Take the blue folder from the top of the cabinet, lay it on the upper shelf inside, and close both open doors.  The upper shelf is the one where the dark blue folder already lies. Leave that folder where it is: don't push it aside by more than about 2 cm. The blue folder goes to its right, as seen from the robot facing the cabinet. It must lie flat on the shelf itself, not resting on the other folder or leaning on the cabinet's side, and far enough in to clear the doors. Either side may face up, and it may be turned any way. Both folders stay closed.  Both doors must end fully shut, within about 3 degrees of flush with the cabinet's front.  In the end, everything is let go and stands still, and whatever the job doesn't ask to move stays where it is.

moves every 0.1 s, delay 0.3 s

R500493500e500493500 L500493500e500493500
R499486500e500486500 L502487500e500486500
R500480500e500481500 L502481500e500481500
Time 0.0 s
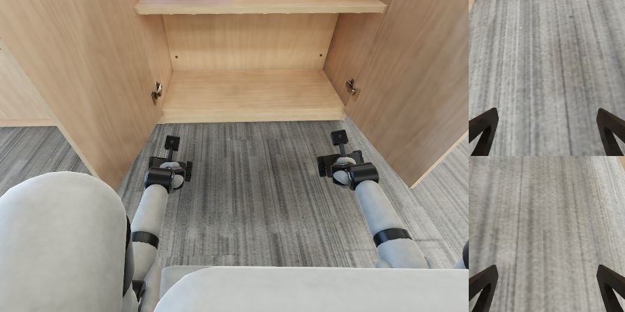C548 R592655385515563576597476501089e579604266 L450661383490567574598518497089e459606266

R499478501e499479500 L501480500e500479500
R499477501e499476500 L501479500e501476501
R500476501e500476500 L502478501e500476500
R500477500e500477500 L501479500e500477500
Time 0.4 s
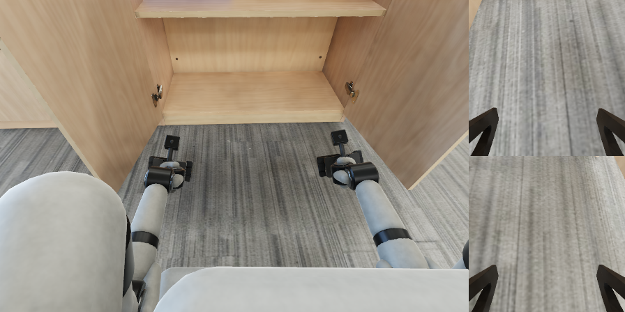C548 R591655385515564576597476501089e579605266 L450660383490567574598518497089e459606266

R500478500e500477500 L502480500e500478500
R500478501e500478500 L502480500e500478500
R500478501e500478500 L502480500e500478500
R500478500e500477500 L502480500e500478500
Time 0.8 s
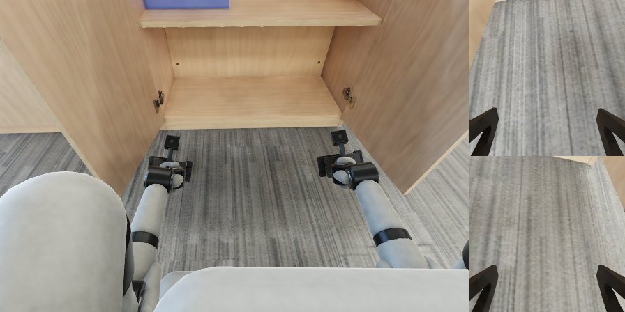C548 R592655385515564576597476500089e579605266 L450660383490567574598518497089e459606266

R500478500e500477500 L502479501e501477501
R500477501e500477500 L502479500e500477500
R499478500e500478500 L501480500e500478500
R500478500e500478500 L502480500e500478500
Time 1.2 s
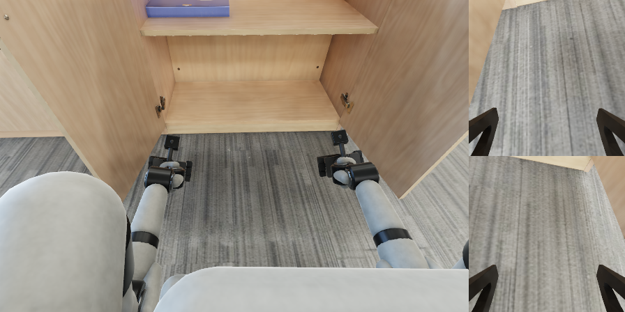C548 R591655385515564576597476500089e579605266 L450660383490567574598518497089e459606266

R500478500e500478500 L502479500e500478500
R499478500e500477500 L502479500e500477500
R499478500e500477500 L502479501e500477501
R500478500e500477500 L502479501e500478501
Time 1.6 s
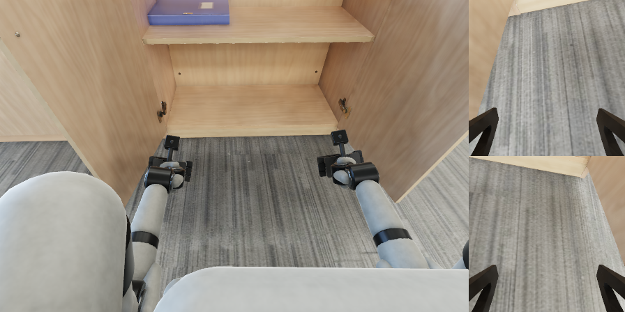C548 R591655385515564576597476500089e579605266 L450660383490567574598518497089e459606266

R499478501e500478500 L502480500e500478500
R499478501e500478500 L502480500e500478500
R499478500e500477500 L502479500e501478500
R499478500e500477500 L502479500e501477500
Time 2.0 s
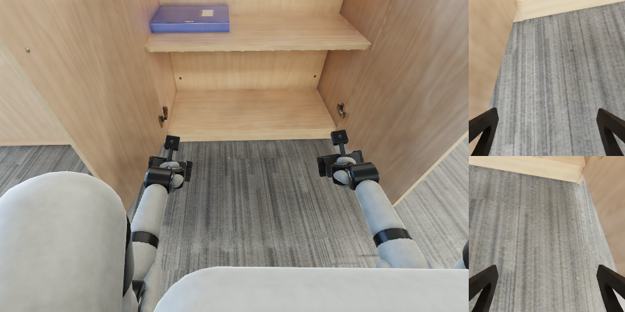C548 R591655385515564576597476500089e579605266 L450660383490567574598518497089e459606266

R499478501e500477500 L502479500e500477500
R499478501e500478500 L501479501e500478500
R499478500e500478500 L502479501e500478501
R499478500e500478500 L502479500e500478500
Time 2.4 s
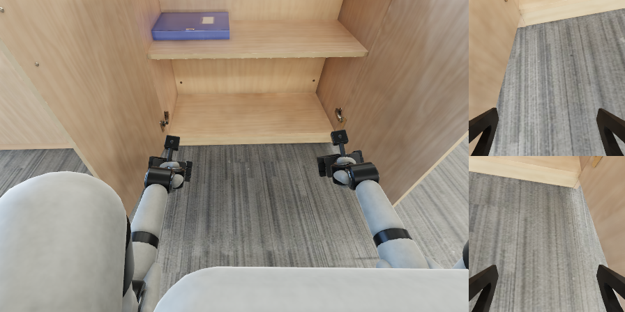C548 R591655385515564576597476500089e579605266 L450660383490567574598518497089e459606266

R499478500e500477500 L502479500e500477500
R499477501e500477500 L502479500e500477500
R499477501e500477500 L502479500e500477500
R499478500e500478500 L502479500e500478500
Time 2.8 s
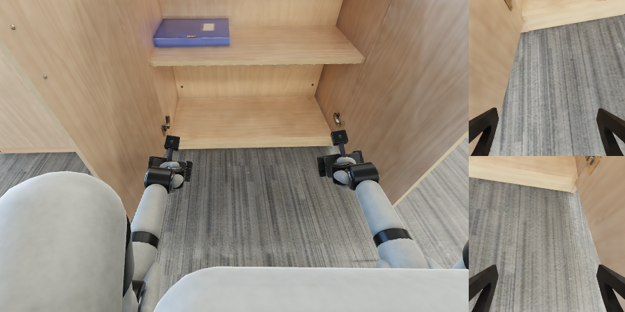C548 R592655385515564576597476500089e579605266 L450660383490567574598518497089e459606266

R499478500e500478500 L502479501e500478501
R499478501e500478500 L502478501e500478501
R499478501e500477500 L501479500e500477500
R499478500e500477500 L502479500e501477500
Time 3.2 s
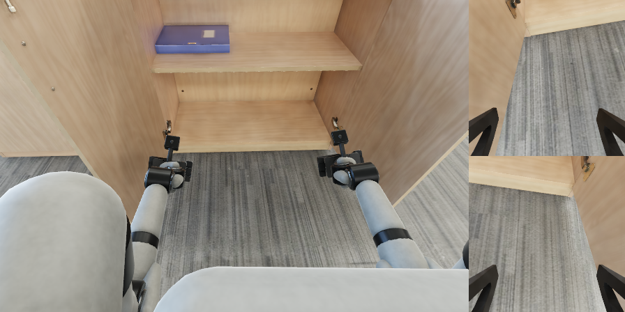C548 R592655385515564576597476500089e579605266 L450660383490567574598518497089e459606266

R499478500e500477500 L502478500e501477500
R499478500e500478500 L502479501e500478500
R499478500e500478500 L501479500e500478501
R499478500e500478500 L502479500e500478500
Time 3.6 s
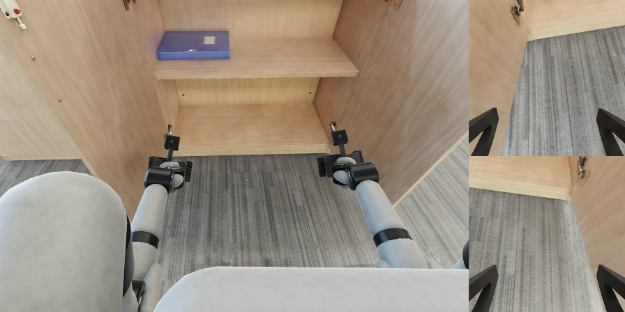C548 R592655385515564576597476500089e579605266 L450660383490567574598518497089e459606266

R499477501e500477500 L502478501e500477500
R499477501e500478500 L502479501e500477501
R499477501e500478500 L502479500e500478500
R499478500e500478500 L502479500e500478500
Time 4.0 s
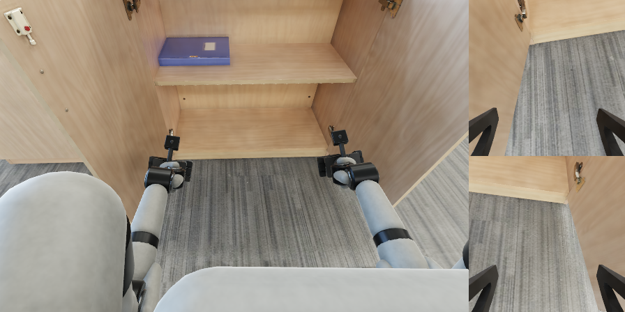C548 R592655385515564576597476500089e579605266 L450660383490567574598518497089e459606266

R499477500e500477500 L502479500e501477500
R499477501e500477500 L502479500e501477501
R499477501e500477500 L502478501e500477500
R499478500e500478500 L501479501e500478500
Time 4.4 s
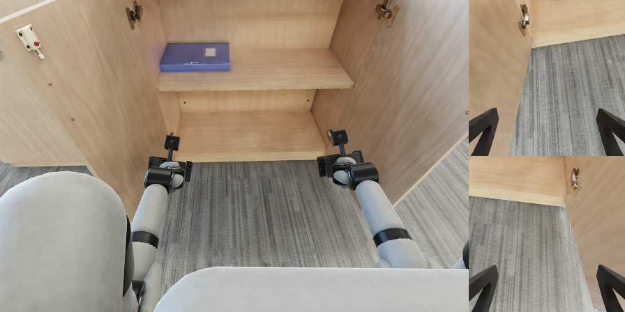C548 R592655385515564576597476500089e579605266 L450660383490567574598518497089e459606266

R499478500e500478500 L502479500e500478500
R499477501e500478500 L501480500e500478500
R499477501e500477500 L502479500e500477500
R499477501e500477500 L502479500e500477500
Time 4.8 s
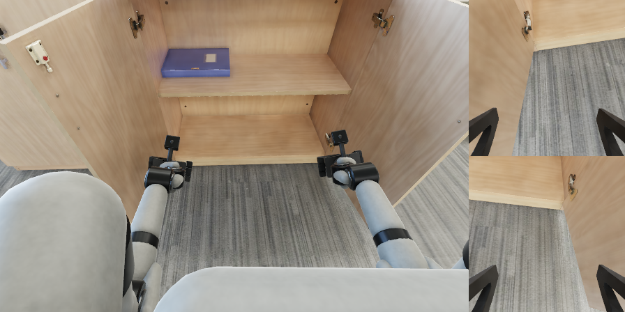C548 R592655385515564576597476500089e579605266 L450660383490567574598518497089e459606266

R499477500e500477500 L502479500e500477500
R499478500e500478500 L502478501e500478501
R499478500e500478500 L502479501e500478501
R499480501e500480500 L501481500e500480500
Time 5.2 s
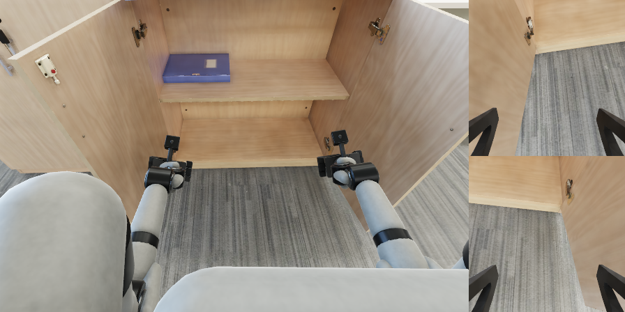C548 R592655385515564576597476500089e579605266 L450660383490567574598518497089e459606266

R499486501e500486500 L501488500e500487500
R499493501e500493500 L501495500e501493500
R499497500e500497500 Le501497500
Re500498500 Le500498500
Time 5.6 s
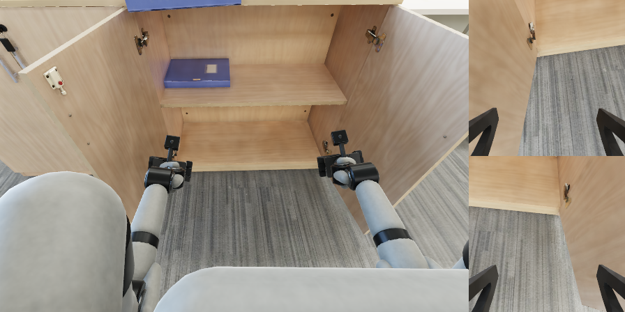C548 R592655385515564576597476500089e579605266 L450660383490567574598518497089e459606266

Re500499500 Le500498500
hold
hold
hold
hold
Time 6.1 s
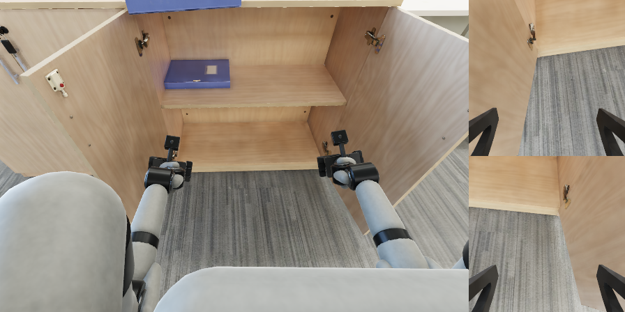C548 R592655385515564576597476500089e579605266 L450660383490567574598518497089e459606266

hold
B505499501
B510498501
B514496501
L500498500 B518495501
B518494501
L500498500 B519494501
B519494502
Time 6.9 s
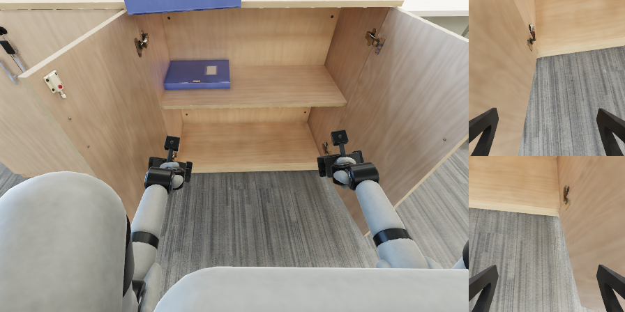C548 R592655385515564576597476500089e579605266 L450661383490567574598518497089e459606266

L500498500 B519494502
B519494501
B518494501
B518494501
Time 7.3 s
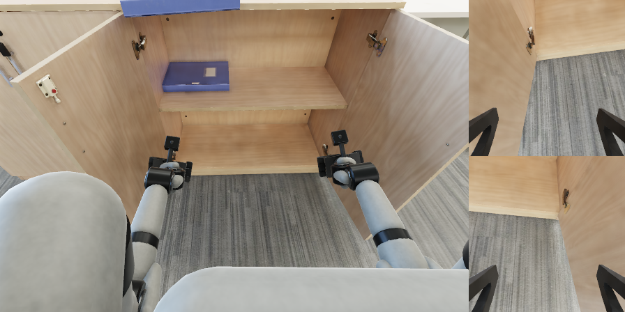C548 R592655385515564576597476500089e579605266 L450661383490567574598518497089e459606266

B518494502
B518494502
B518494501
B518494501
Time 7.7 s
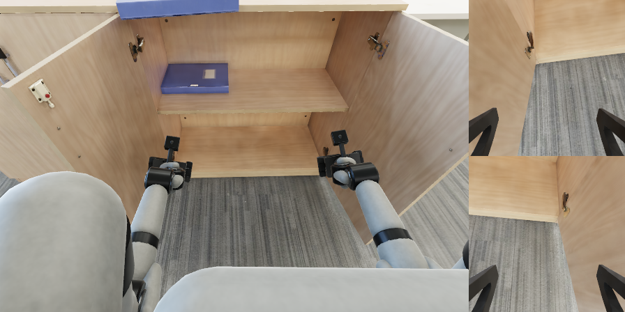C548 R592655385515564576597476500089e579605266 L450661383490567574598518497089e459606266

B519494501
B519495502
B519495502
B519494502
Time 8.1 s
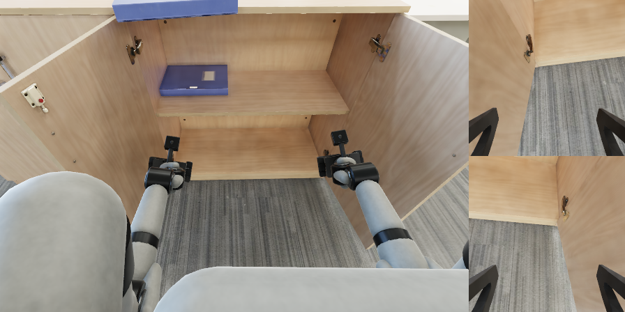C548 R592655385515564576597476500089e579605266 L450661383490567574598518497089e459606266

B518494501
B518494501
B518494501
B518494501
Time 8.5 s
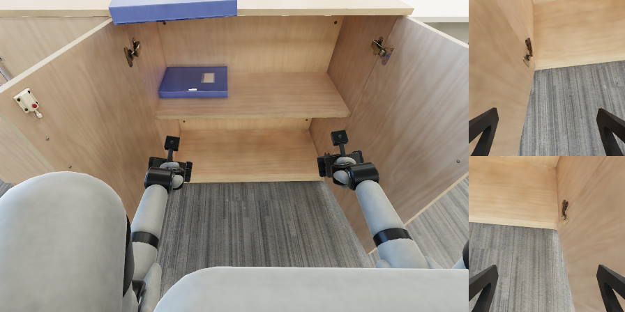C548 R592655385515564576597476500089e579605266 L450661383490567574598518497089e459606266

B519494501
B519494502
B519494502
B518494501
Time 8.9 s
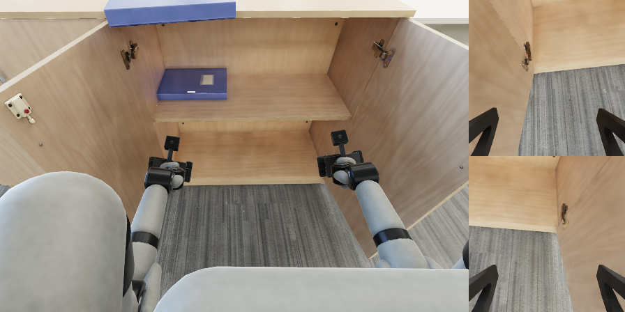C548 R592655385515564576597476500089e579605266 L450661383490567574598518497089e459606266

B518494501
B518494501
B518494501
B519494502
